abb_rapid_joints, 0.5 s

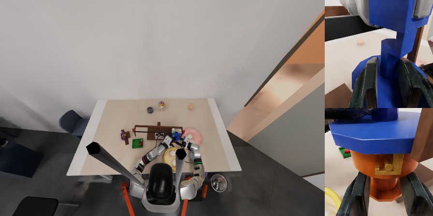R joints -39 -39 15 31 43 -3 64, 368 -96 116, 42 91 -5, 91 -42 -2, 32. L joints -50 18 -38 -12 -41 28 19, 367 -90 189, 75 -66 -1, -66 -75 -4, 20. Camera -71 -6 1077, 63 2 -78, 3 -100 0
T_ROB_R: MoveAbsJ [-39.4,-38.6,15.3,30.5,43.5,-2.7,64.2], vmax, fine, tool0;
T_ROB_R: g_MoveTo 31.6;
T_ROB_L: MoveAbsJ [-49.8,18.5,-37.7,-12.1,-41.0,27.8,19.4], vmax, fine, tool0;
T_ROB_L: g_MoveTo 20.2;

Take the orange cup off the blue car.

T_ROB_R: MoveAbsJ [-39.9,-38.5,15.1,31.1,43.9,-3.5,65.1], vmax, fine, tool0;
T_ROB_R: g_MoveTo 0.5;
T_ROB_L: MoveAbsJ [-49.1,19.0,-38.3,-11.6,-41.7,29.7,19.8], vmax, fine, tool0;
T_ROB_L: g_MoveTo 0.0;
